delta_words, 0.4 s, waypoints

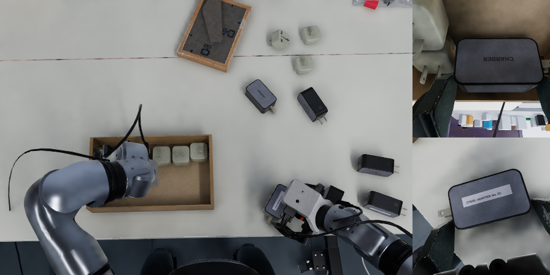R 161 901 151, -55 77 33, 51 0 86, 79. L -211 875 200, -49 87 -2, 3 -1 -100, 66. Camera 917, 0 95 31, 100 0 0

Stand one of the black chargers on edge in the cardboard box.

R right 0 tipaway 0 open 1 L right 2 down 1 away 1 tipright 1 close 10
